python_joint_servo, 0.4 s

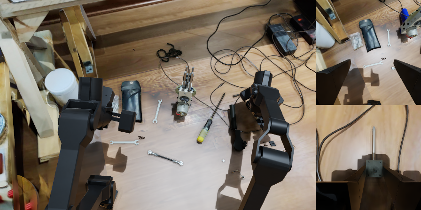R joints 2 128 95 -42 18 49, 482 -245 24, 26 -30 -92, -76 -65 0, 28. L joints 14 54 61 -67 4 7, 216 251 218, 50 5 -87, 10 -99 0, 86. Camera -54 -2 910, 45 16 -88, 32 -95 -1
right.servo_j([0.038, 2.237, 1.658, -0.727, 0.322, 0.862])
right.gripper.move(0.028)
left.servo_j([0.244, 0.946, 1.069, -1.177, 0.075, 0.124])
left.gripper.move(0.086)

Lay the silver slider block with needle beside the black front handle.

right.servo_j([0.043, 2.240, 1.648, -0.714, 0.332, 0.864])
right.gripper.move(0.048)
